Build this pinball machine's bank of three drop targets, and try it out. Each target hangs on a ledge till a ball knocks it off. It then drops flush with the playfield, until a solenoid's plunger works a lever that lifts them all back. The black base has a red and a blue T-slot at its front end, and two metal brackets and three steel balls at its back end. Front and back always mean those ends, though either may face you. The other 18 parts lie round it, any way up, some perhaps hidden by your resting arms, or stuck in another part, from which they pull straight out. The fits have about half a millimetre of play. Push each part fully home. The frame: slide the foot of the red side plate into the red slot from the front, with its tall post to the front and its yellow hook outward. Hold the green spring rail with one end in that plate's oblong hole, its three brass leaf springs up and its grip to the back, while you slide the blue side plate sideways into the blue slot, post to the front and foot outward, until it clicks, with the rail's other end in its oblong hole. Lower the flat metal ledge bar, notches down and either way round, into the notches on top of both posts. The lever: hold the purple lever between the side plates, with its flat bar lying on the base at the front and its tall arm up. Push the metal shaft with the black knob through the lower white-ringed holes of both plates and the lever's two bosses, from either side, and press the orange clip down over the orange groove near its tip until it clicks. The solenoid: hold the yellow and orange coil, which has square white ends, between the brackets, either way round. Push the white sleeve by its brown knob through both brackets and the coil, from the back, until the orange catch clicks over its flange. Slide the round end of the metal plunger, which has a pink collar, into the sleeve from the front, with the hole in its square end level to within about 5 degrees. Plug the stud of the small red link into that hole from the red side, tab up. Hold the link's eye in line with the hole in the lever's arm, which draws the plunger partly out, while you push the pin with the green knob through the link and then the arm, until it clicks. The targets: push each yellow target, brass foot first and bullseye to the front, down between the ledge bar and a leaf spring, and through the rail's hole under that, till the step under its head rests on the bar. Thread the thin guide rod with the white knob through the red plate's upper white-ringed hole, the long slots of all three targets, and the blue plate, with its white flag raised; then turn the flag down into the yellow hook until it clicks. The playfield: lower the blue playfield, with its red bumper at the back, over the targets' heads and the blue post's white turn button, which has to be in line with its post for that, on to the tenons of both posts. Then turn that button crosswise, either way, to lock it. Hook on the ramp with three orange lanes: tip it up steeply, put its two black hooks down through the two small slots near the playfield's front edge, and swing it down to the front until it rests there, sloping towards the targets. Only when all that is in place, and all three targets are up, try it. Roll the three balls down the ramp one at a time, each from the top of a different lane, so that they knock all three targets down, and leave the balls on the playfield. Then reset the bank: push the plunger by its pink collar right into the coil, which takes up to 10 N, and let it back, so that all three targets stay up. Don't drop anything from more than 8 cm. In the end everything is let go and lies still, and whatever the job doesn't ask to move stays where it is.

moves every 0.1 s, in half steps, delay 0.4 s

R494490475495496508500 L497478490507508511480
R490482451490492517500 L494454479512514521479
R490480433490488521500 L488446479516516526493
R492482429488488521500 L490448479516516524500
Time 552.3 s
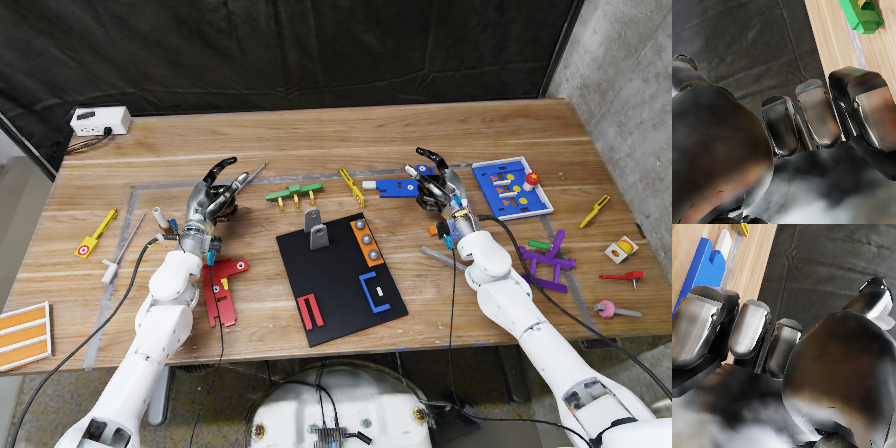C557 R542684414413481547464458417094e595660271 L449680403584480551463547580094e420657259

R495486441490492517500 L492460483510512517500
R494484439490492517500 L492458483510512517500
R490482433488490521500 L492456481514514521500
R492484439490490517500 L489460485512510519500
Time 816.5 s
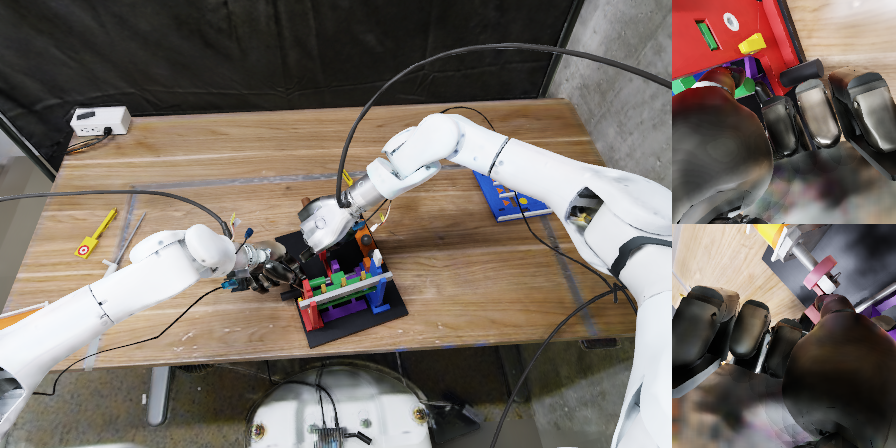C557 R493692362492597524596501528010e591611322 L486700345567562459474571566013e394627271

L510500501
L506500501
L504500500
hold
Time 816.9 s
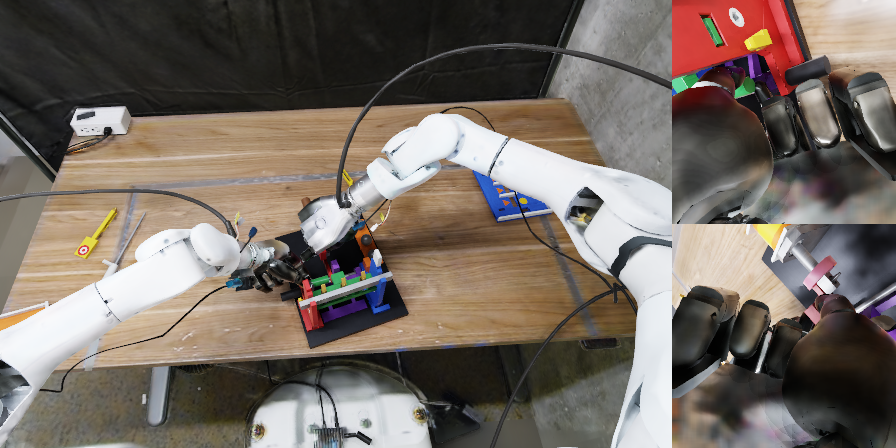C557 R493692362492597524596501528010e591611322 L488700346567562460474571566013e395627272

hold
hold
hold
hold
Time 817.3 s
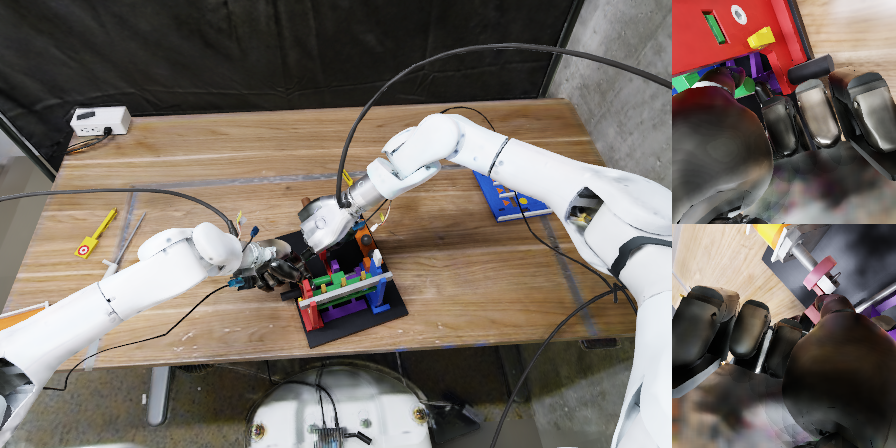C557 R493692362492597524596501528010e591611322 L488700346567562459474571566013e395628273

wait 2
R498502500500500502514 L504500498
R498504500500500502508 L504500498
R500502500500502500515 L504500498
R504504500500500498511 L504500500
R506498503500500498517
R507494507500500498513
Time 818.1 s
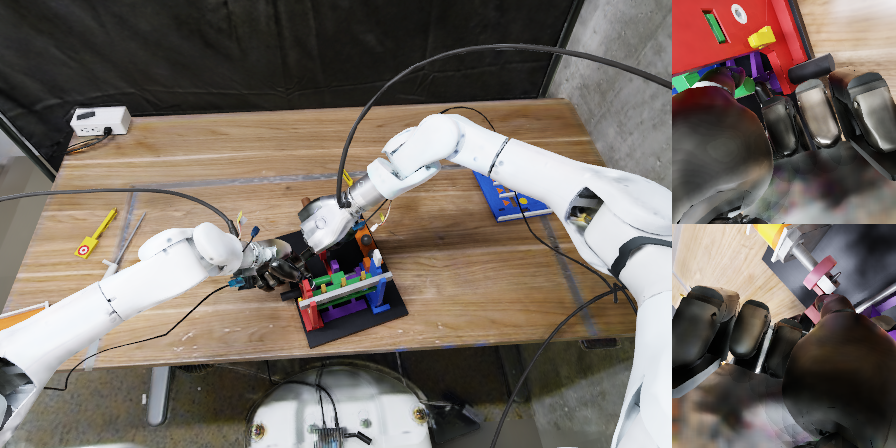C557 R492692362491597523596503527017e591611322 L488700346567562459474571566013e395628273

R505488509500500498506
R503490508
R502494504
hold
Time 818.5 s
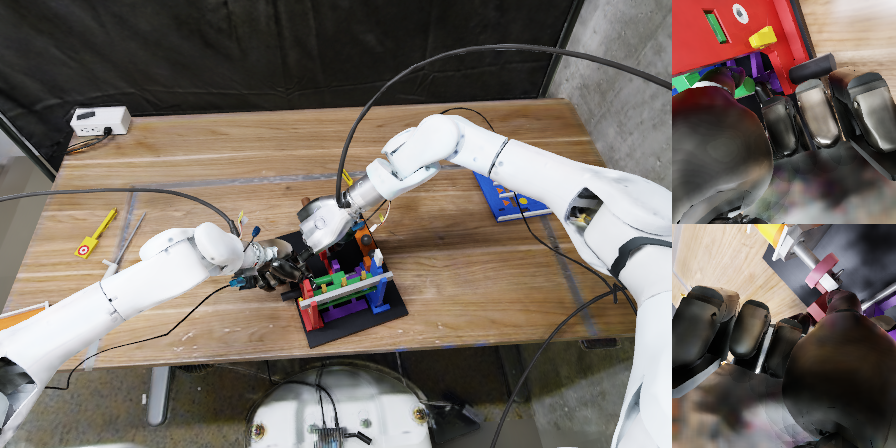C557 R493691362491597523596502527035e591611322 L489700346567562459474571566013e396628273

hold
hold
hold
hold
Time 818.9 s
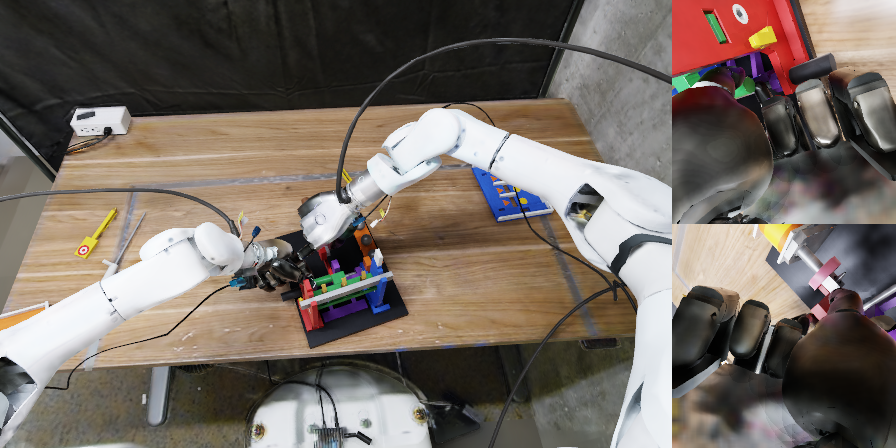C557 R493690363492597523596501527035e590610323 L489700346567562459474571566013e396628273

hold
hold
L504500500500500502514
L504500498500500502508
L504500498500500500512
L496502500500498500508
L496502500
L496502502
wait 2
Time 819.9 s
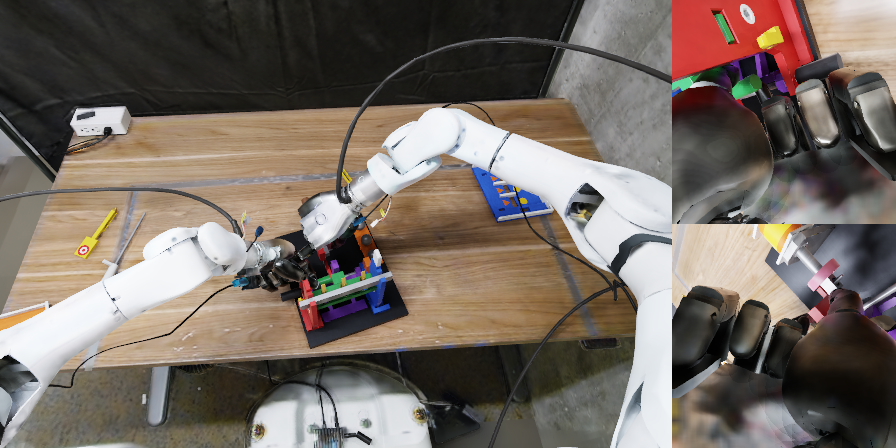C557 R493690363492597523596501527035e590610323 L490700345567562459474571566023e396628274

L494498499
L488496499
L490498499
hold
hold
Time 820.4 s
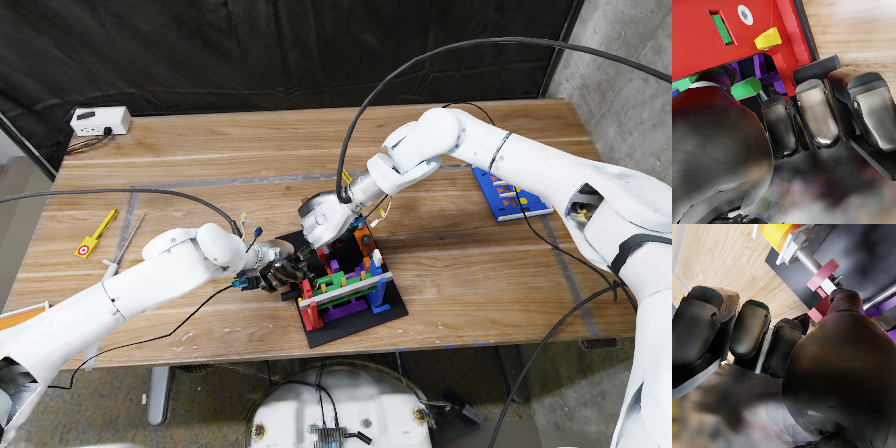C557 R493690363492597523596501527035e590610323 L489700346567562460474571566024e396628273

hold
hold
hold
hold
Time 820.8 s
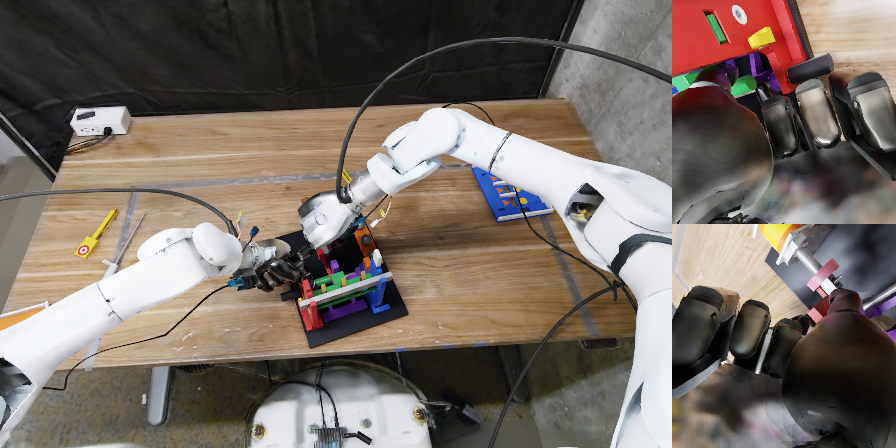C557 R493690363492597523596501527035e591609323 L488700346567562460474571566024e395626272

R503474494 L483484510
R505448488 L466468521
R526438496504504500500 L445464531504496502500
R548446504506510501500 L433468530508492505500
R554458505504510498500 L438476522507492507500
R559470509504512498493e554472477 L438484516509492507527
R567476514504514498493 L435492512509490507527
R579484517506516497500 L427498511509486507512
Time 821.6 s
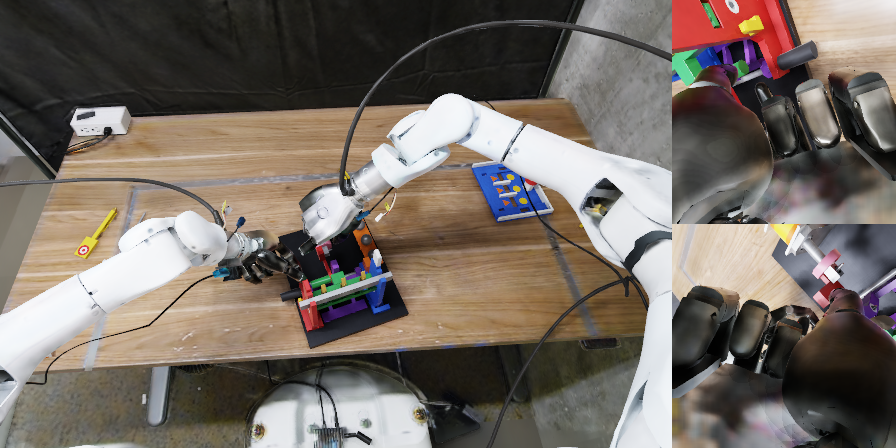C557 R497680361493597525597501525035e597606321 L478694349567563462472570566024e392622270

R553490509504510498500 L453498506508492505500
R549488509504510498500 L451498506507492507500
R561486510504514498500 L441498509509490507500
R575484515504516498500 L427498511511486509500
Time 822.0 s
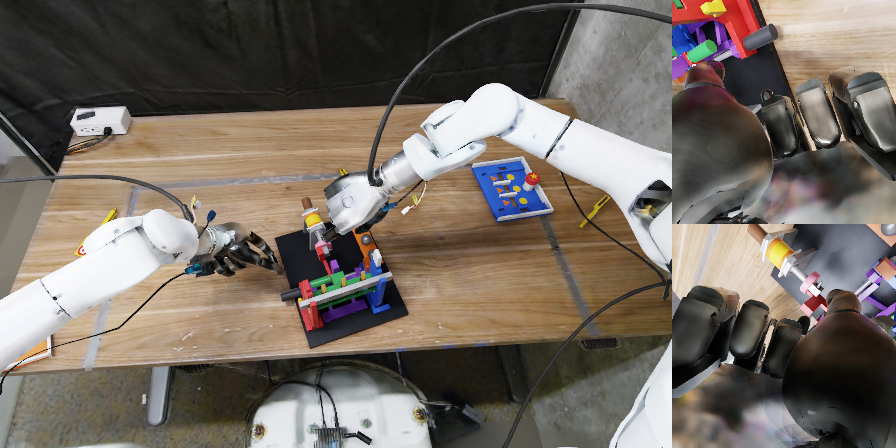C557 R509674363496596528599499516031e607602316 L465692352567568471464564568049e387617265

R551490511502512498500 L453500506506492505500e493494471
R549492509504512498500 L455500504506492505500e494494473
R559490509506512501500 L443500509510488505500
R577488515506516499500 L425500509511488509500
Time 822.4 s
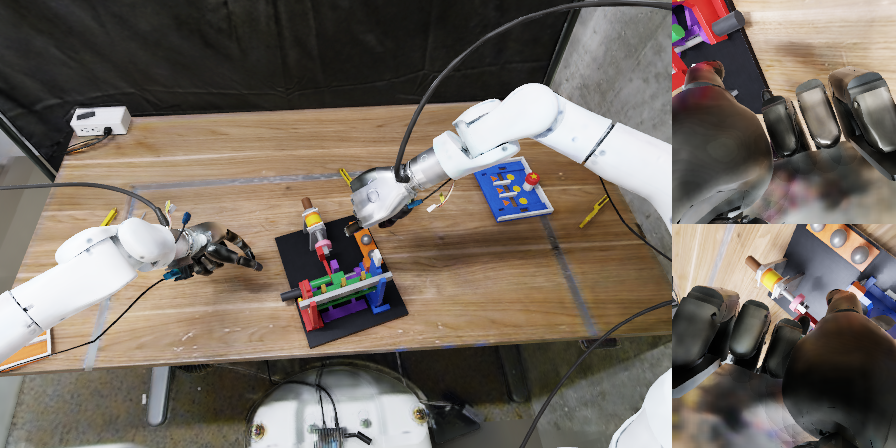C557 R521671365500595531600497508031e616600310 L454691354565573480456558568049e384612258

R553494511502512498500 L451502504505492507500
R551496509502512498500 L449504505505492507500
R561494510504514498500 L439502508509490507500
R577494513506516499500 L423504511509486509500
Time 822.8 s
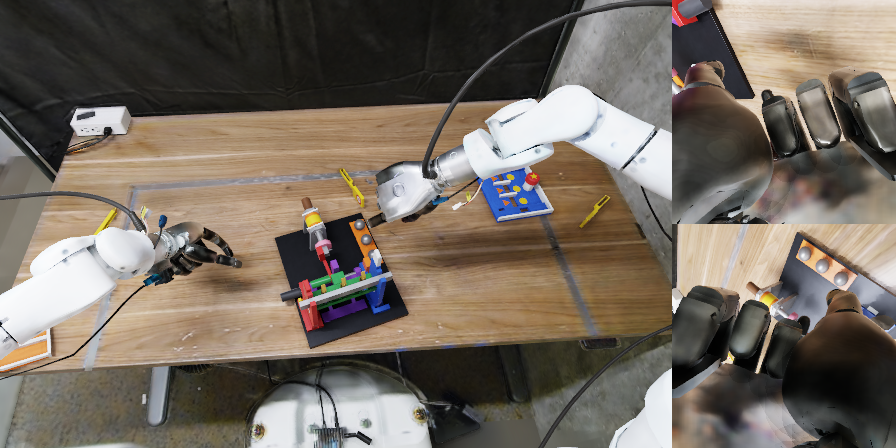C557 R533669368504594535600496499031e623597302 L442691356563577489449552568049e382608252

R551496509504510498500 L451504504506490505500
R554500507502510498500 L451504504508492505500
R563500510504514498500 L437504508509490507500
R579502515506518497500 L425508509509486509500
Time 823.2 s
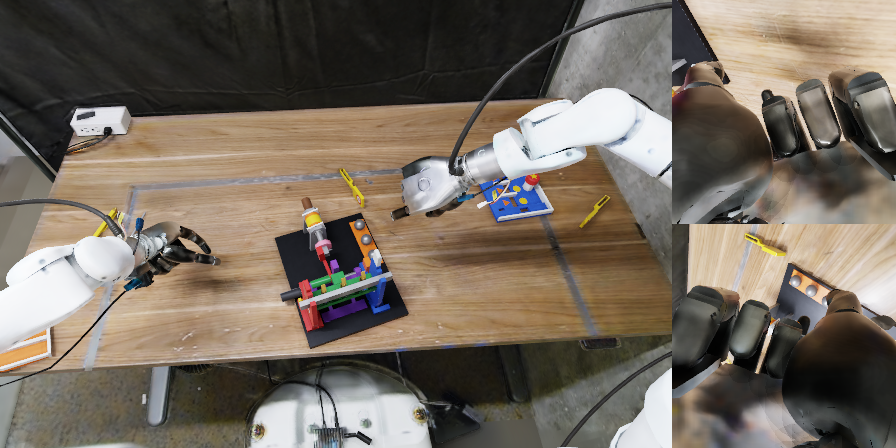C557 R543667369507593537599496491031e627595296 L432691357561579497442546567049e382605248

R552502507504510498500 L451506504505490507500
R552506507502510498500 L451506504506490505500
R563508510504514498500 L439506508509488507500e505530470
R579510513506518497500 L425510509509486509500e505542464
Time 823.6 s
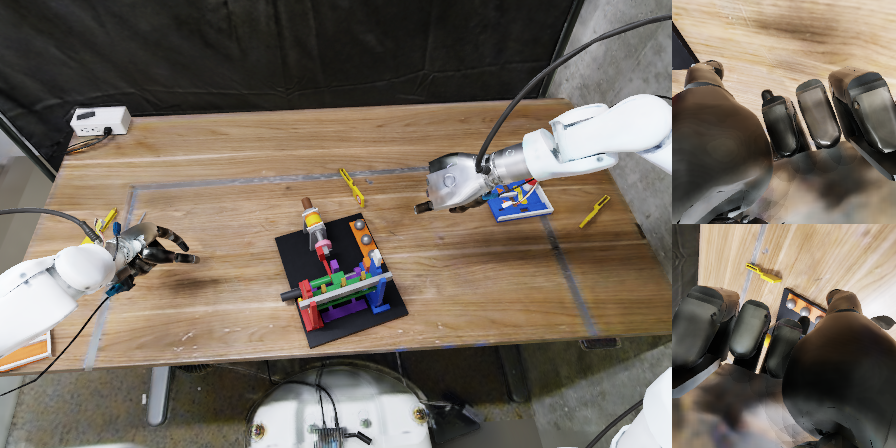C557 R554667372512591539598495482031e631593288 L421692359557582506436540566049e382605243

R554508505502512498500 L456508502506490503500
R550514503504512500500e505544464 L453508504506492503500
R562526500502514500500 L439508508510490505500e509542473
R582532504502516498500 L423512509509486507500e513554469
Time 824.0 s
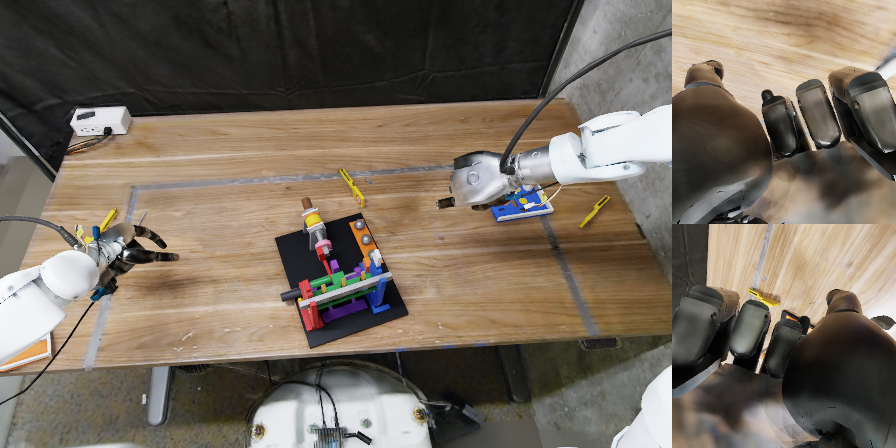C557 R566667374516590540596494474031e634593282 L409693360552584515430533563049e382608239

R562528498500512498500 L455510504506488503500
R558532497500512498500 L455508506508490503500
R564530502502514498500e503522470 L441508511509488507500
R576532507504516496500 L425516507509486507500e515542485
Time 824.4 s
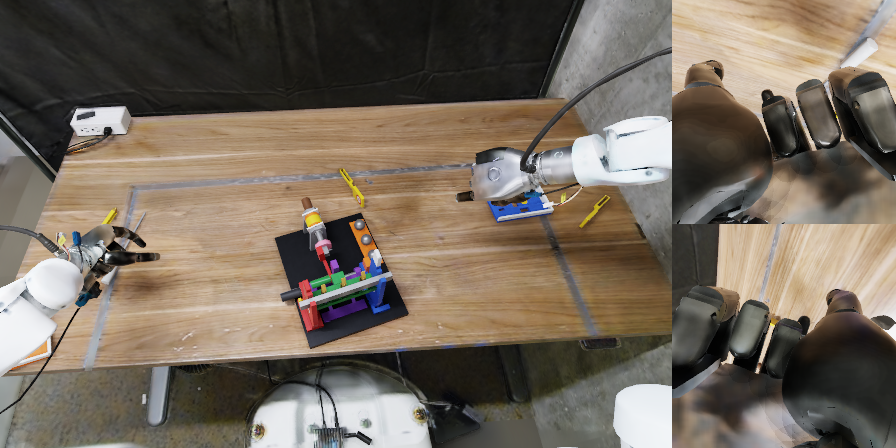C557 R576667377519588543594496466031e635598276 L398695362548585523425526560049e384614235

R544526498500510498500 L453512504506492505500e515540487
R546528498500510498500e499542484 L457512504506490501500
R560526508504512498500e498564480 L441508513510488505500
R565530510504516502500 L427516509509486507500
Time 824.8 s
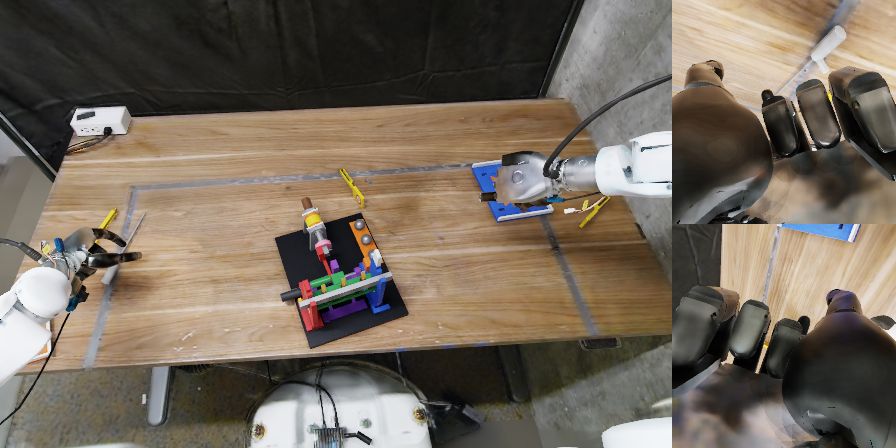C557 R589671379525587544590496457031e636602271 L387696363542586531419519556049e385620232

R538522503502510502500 L455514504506492505500
R542522506502510500500e493546487 L455512504506492505500
R555528509504512498500e491556487 L441514509509488507500
R561532512506514501500 L429520509509486507500
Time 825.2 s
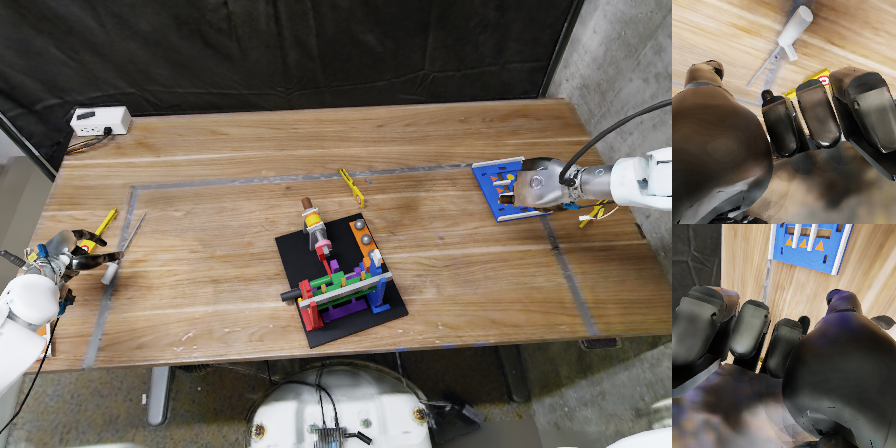C557 R600676380529585543587495450031e635610267 L376698365537585538415514551049e388626231

R537518507504510502500 L457516506506492503500
R542524506502510500500 L457512506508492505500
R553530509504512498500e491532491 L443514509509490507500
R566538508504514498500e491534491 L433522508509486507500
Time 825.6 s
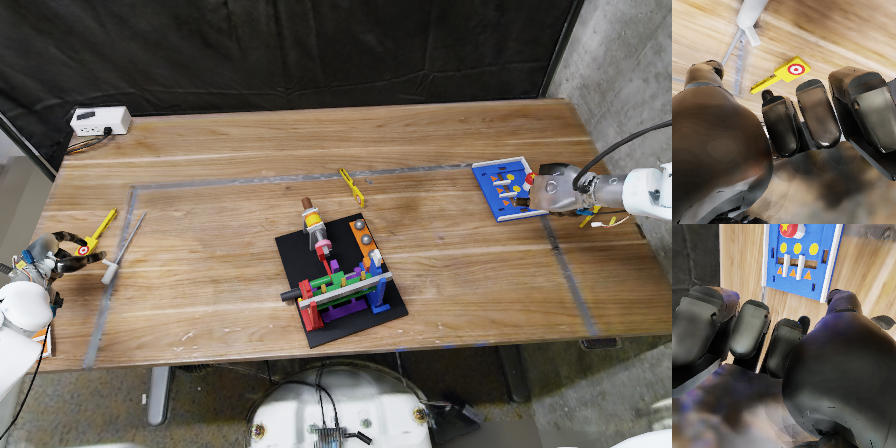C557 R610681382534584543583496444031e634617264 L365701366530584545411508545049e389629232

R536526505502508502500 L457514506506490505500
R539524508504510500500 L481520512
R553532511504512498500 L488526521504498502500
R564542506504514498500 L488534523504496502500
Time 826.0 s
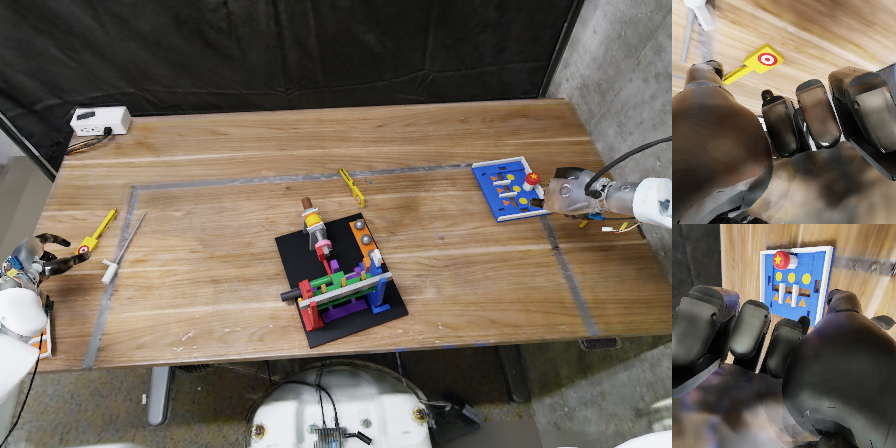C557 R621687384538582542577497437031e633622263 L353704368523582553408501539049e391633235

R540530504502508500500 L495526514
R538532503502508500500 L499510508
R545532508502510498500
R548534506502512498500
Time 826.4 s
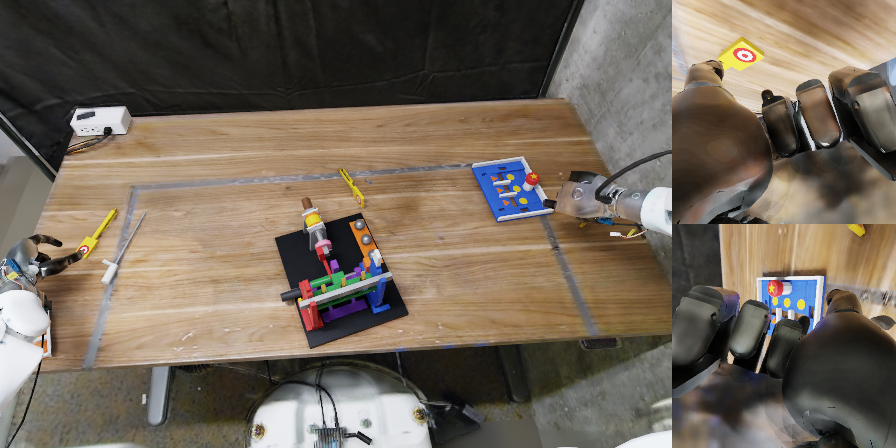C557 R631691386542580542573498431031e633624262 L350708371521581554407499537049e393636238

R536528505502508500500
R520518502
R514516505
R513518509500502500500
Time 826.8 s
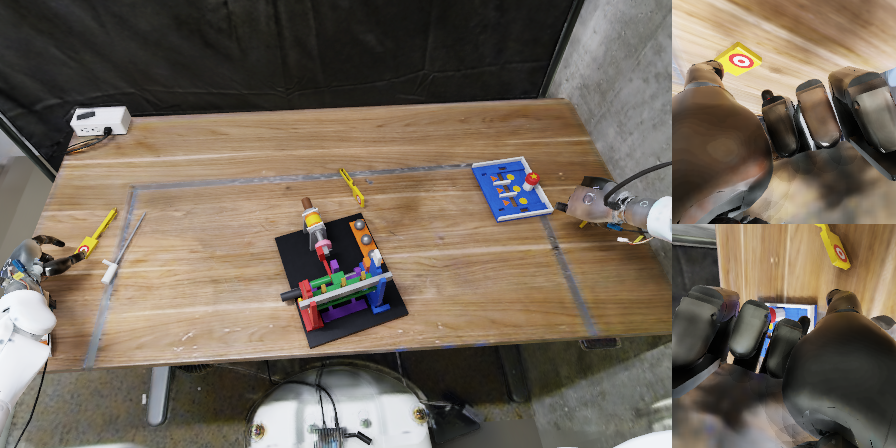C557 R640697388545579541567499426031e632626263 L350709371521581555407499536049e394638240

R513520507
R508516505
R508514505
R508514505502500500500
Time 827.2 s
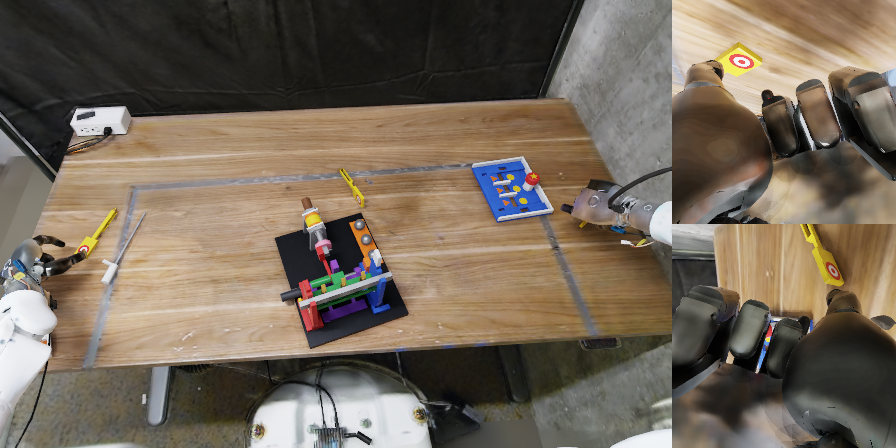C557 R644700389546579540566499425031e631627264 L350709372520581555407499536049e394638240

R508514505
R508516503
R506510503500502498500
R502504502
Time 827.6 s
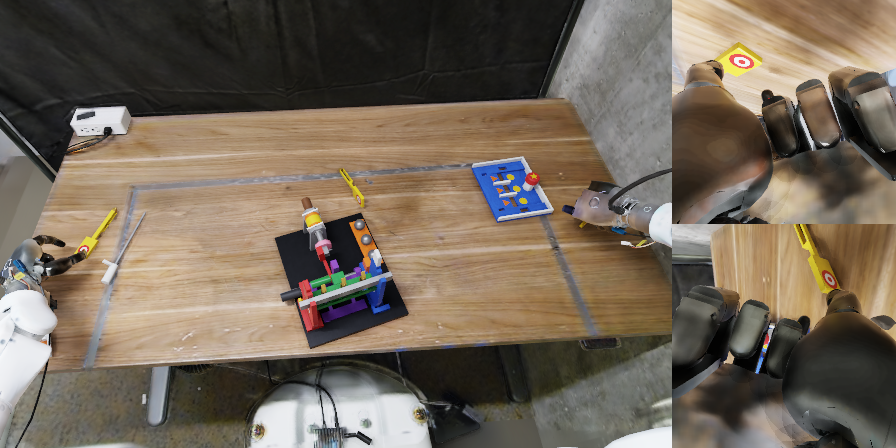C557 R646702390546579540566500425031e630628266 L350709372520581555407499536049e394638240

R496502500
hold
hold
hold
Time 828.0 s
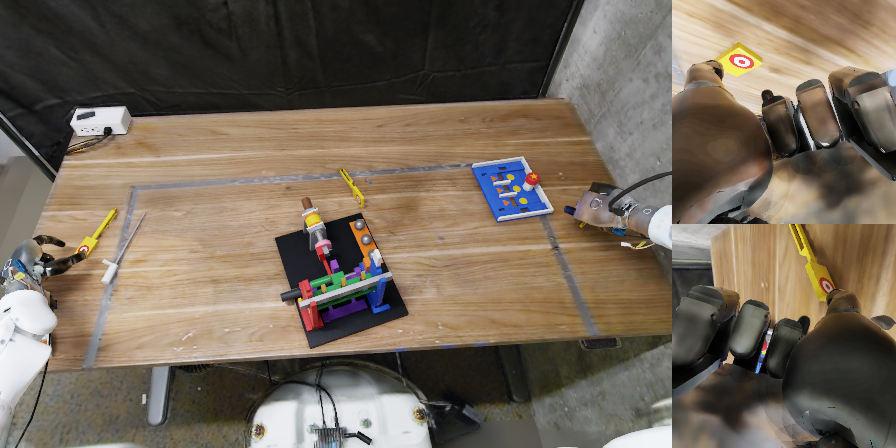C557 R647704390547579540565500424030e630628266 L350709372520581555407499536049e394638240

R507518507505504507500 L505514509
R513530511511506513500 L508528517
R512530505507506509500 L509524515
R510526505 L507518513
R509520511 L503514512
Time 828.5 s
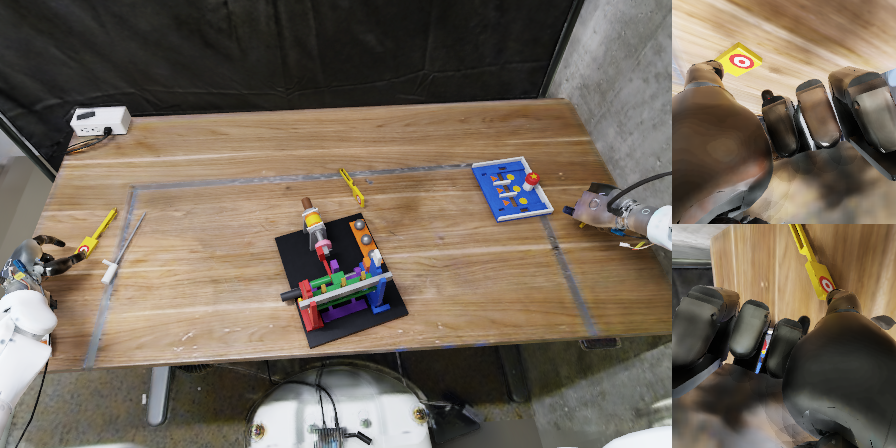C557 R647704391546579542565503424030e629629266 L350710372520581555407498536049e395639241

R509518509502500502500 L505516511
R505512509 L503512510
R507514507 L503512510
R505514507 L503510508
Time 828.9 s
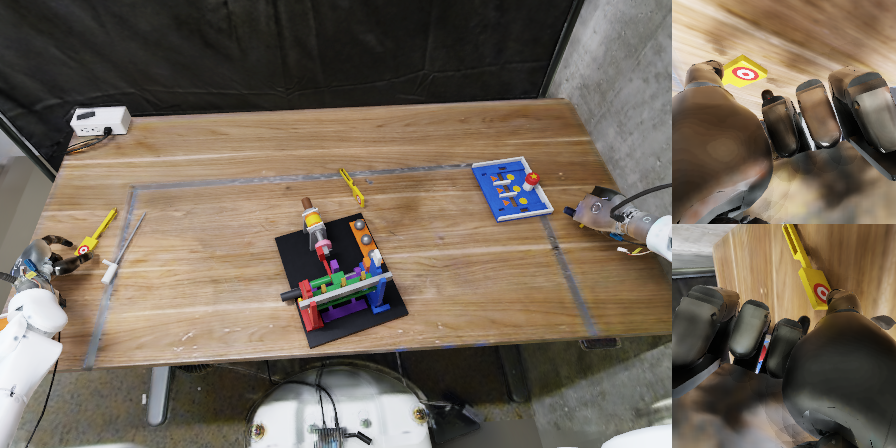C557 R650710392544579543562508422030e627632268 L352715375520581555407499537049e397641245

R502512504500500500486 L503506506500500500489
R498512504500500500486 L501504506500500500489
R498510502500500500488 L502504504500500500486
R498508500500500500493 L500504502498498500491
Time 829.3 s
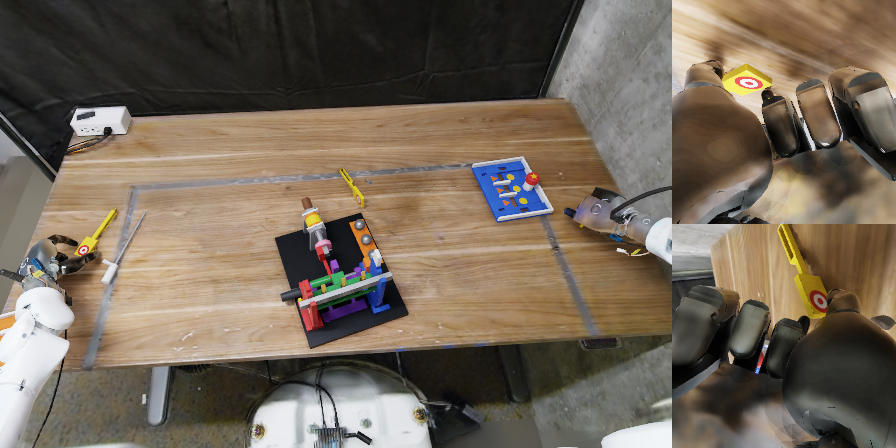C557 R651712394543579544562509422030e626633271 L352717377520581555407499536049e398643247

R498506500500500500492 L500504498498498500468
R500504500498500500495 L500504498498500500471
L502504498500500500473
R500504498 L502504498500500500473
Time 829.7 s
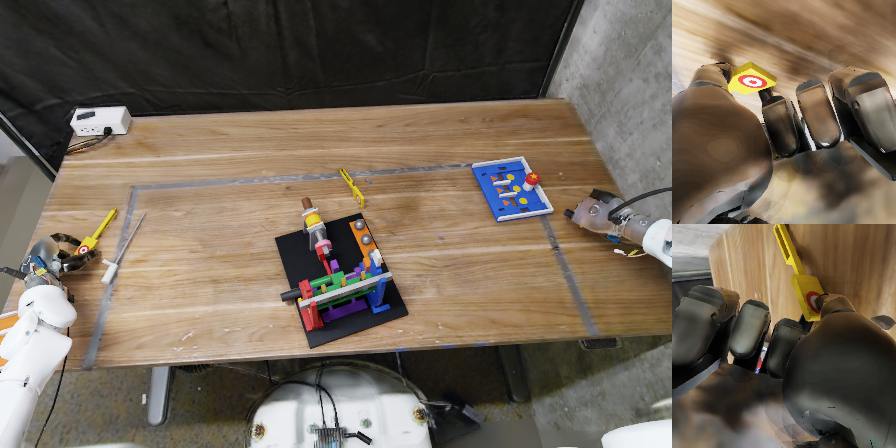C557 R651714394543579544562510422007e625634272 L352717378520581555407498536031e399643248

R500504498 L502504498498500500473
R500504498 L502504498
R500504498 L500504498
L502502498
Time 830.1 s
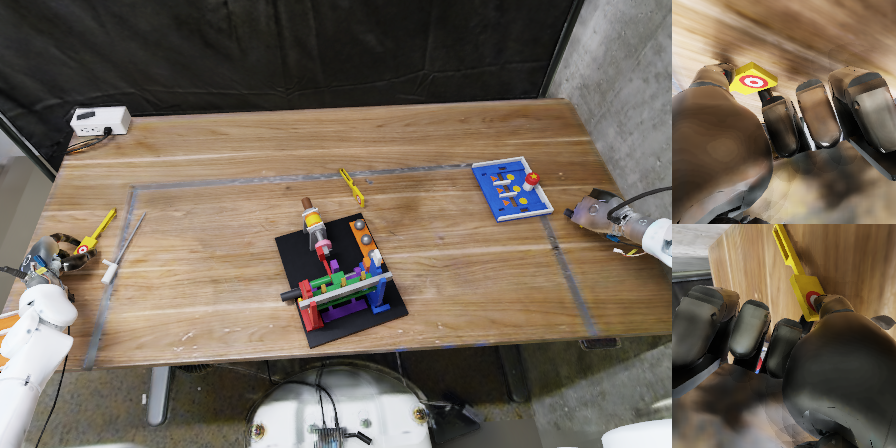C557 R651714395543579544562510422006e625634272 L352717378520581556407498536030e399643249

L502502498
L500504498
hold
hold
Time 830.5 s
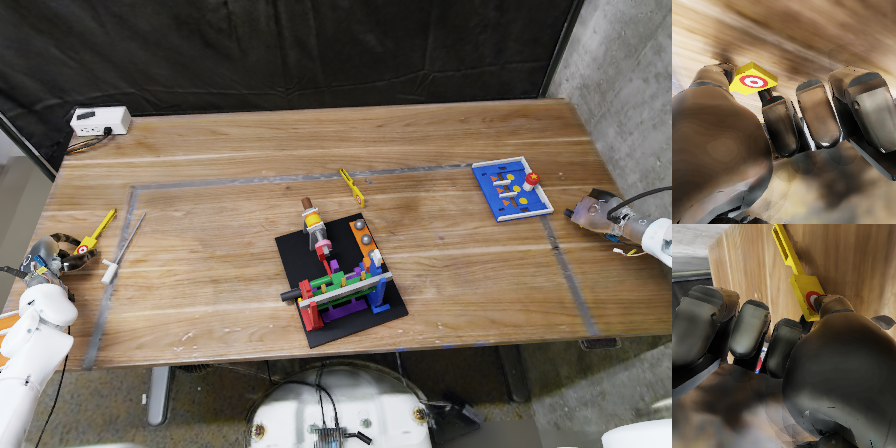C557 R651714395543579544562509422006e625634272 L352717378520581555407498536030e399643249

hold
R498474498 L502478498
R494448499 L504452498
R468422497497502512497 L524426498503508510490
